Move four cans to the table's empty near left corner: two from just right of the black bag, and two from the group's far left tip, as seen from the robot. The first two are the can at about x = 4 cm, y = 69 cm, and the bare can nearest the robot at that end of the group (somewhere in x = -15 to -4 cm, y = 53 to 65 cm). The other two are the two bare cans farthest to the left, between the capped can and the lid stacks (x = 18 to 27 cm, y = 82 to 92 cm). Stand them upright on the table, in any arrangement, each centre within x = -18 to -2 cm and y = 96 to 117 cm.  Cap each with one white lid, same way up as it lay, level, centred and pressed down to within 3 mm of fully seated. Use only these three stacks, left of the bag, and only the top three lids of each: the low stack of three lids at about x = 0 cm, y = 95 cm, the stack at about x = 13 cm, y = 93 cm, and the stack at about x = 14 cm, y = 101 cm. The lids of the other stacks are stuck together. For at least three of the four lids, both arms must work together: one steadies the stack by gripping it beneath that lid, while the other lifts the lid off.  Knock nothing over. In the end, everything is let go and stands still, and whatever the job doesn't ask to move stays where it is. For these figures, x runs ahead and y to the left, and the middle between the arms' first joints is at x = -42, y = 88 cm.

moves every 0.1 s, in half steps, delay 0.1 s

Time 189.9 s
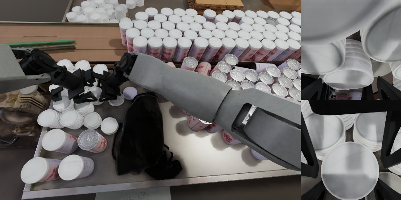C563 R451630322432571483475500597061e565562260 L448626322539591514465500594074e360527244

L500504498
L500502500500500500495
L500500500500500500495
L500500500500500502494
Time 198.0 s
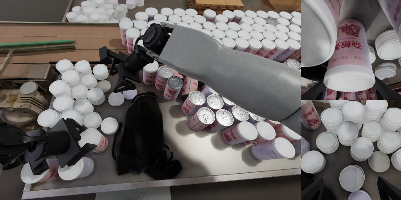C563 R472602318432571482474500597073e591553257 L459612271534590527438500579065e345531215

L500502498500500502507
L502496504
L502494504
L502496502
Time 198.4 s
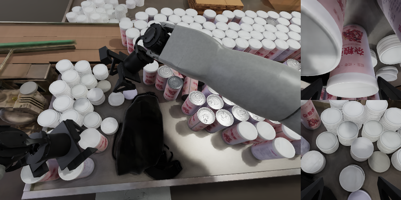C563 R472602318432571482474500597073e591553257 L458613270533591525438500579074e345532215

L500470502
L498444502
L475418486
L445410479
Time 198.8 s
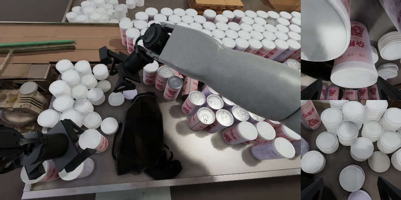C563 R472602318432571482474500597073e591553257 L459607269533591525438501579074e343529213

L424432469
L424454469
L432464470
L451474479
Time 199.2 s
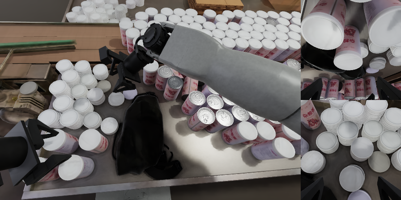C563 R472602318432571482474500597073e591553257 L447595263532591525438500579074e336517202

L455472481
L457472479
L457472479
L459478483
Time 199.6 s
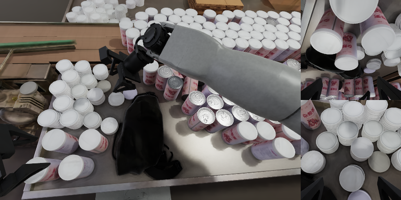C563 R472602318432571482474500597073e591553257 L438590259532591525439500579074e332509192

L469482488
L484488493
L488490495
L488490495
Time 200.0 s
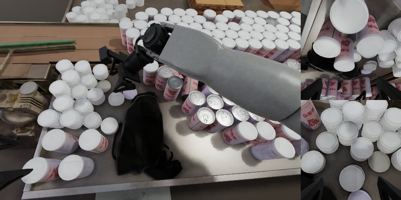C563 R472602318432571482474500597073e591553257 L433587256531591525438500578074e330503184

L488490493
L484490495
L486490495
L488490495
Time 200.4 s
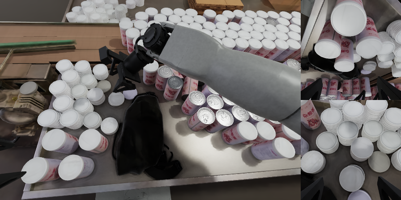C563 R472602318432571482474500597073e591553257 L431586255532591525438500578074e330501181

L490490495
L492494498
L498496500
hold
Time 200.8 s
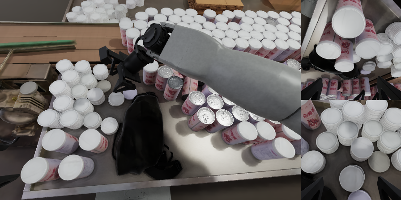C563 R472602318432571482474500597073e591553257 L429585254532592525438500578074e330499179

hold
hold
hold
hold
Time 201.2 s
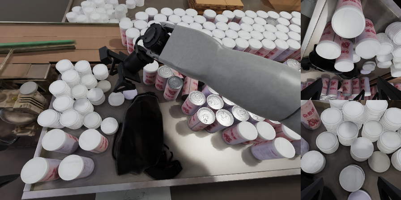C563 R472602318432571482474500597073e591553257 L429585254532591525438500578074e330499179

hold
hold
hold
hold
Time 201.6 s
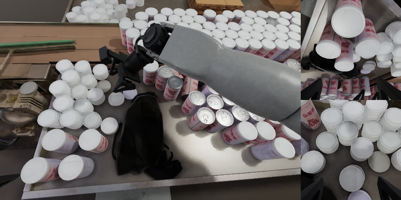C563 R472602318432571482474500597073e591553257 L429585254532591525438500578074e330499179

hold
hold
hold
hold
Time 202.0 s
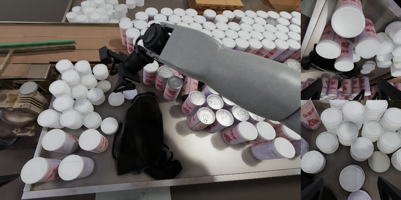C563 R472602318432571482474500597073e591553257 L429585254532591525438500578074e330499179

done
